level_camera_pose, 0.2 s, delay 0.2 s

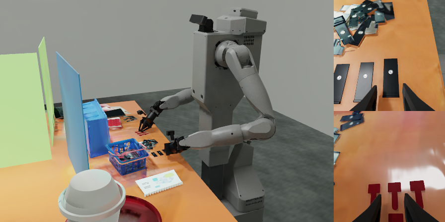R -179 859 1962, -57 62 -53, -51 24 83, 28. L 3 861 1663, -39 56 73, 90 7 43, 31. Camera 883, 0 34 94, 100 0 0
R455715741443562447449524583028 L501715666461556573590507543031

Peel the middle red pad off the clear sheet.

R455715741443562447449524583027 L494707673461558571590507543038
